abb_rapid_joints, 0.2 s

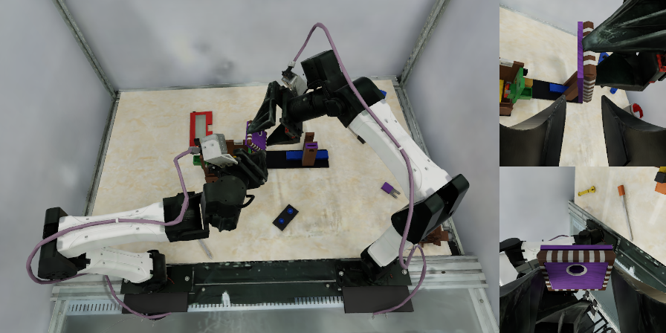R joints 33 90 104 -58 -37 50, 255 -3 354, 16 82 -55, 4 -56 -82, 68. L joints -80 66 61 -6 -66 -44, 203 13 343, 97 -24 -8, -16 -81 56, 35. Camera -194 7 963, 51 2 -86, -2 -100 -4
T_ROB_R: MoveAbsJ [32.7,90.3,103.8,-58.4,-36.5,49.7], vmax, fine, tool0;
T_ROB_R: g_MoveTo 68.2;
T_ROB_L: MoveAbsJ [-80.2,65.8,60.7,-6.3,-65.5,-44.2], vmax, fine, tool0;
T_ROB_L: g_MoveTo 35.0;

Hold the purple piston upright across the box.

T_ROB_R: MoveAbsJ [32.7,90.4,103.8,-58.2,-36.7,49.7], vmax, fine, tool0;
T_ROB_R: g_MoveTo 27.5;
T_ROB_L: MoveAbsJ [-80.2,65.8,61.3,-7.4,-65.7,-44.6], vmax, fine, tool0;
T_ROB_L: g_MoveTo 34.4;
